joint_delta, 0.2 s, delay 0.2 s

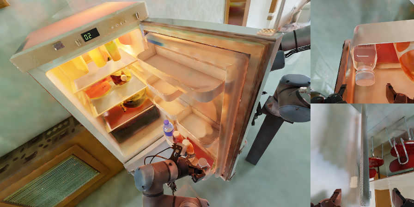R joints 107 -118 140 -94 -32 -110, 97 -43 240, -41 76 -50, -88 -47 0, 88. L joints 36 -94 160 -192 -127 41, 173 162 128, -22 -73 -64, 96 -29 -1, 69. Camera 12 381 808, 62 -39 -68, -69 -67 -25

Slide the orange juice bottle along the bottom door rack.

R500500500500500500499 L504482498523498504501
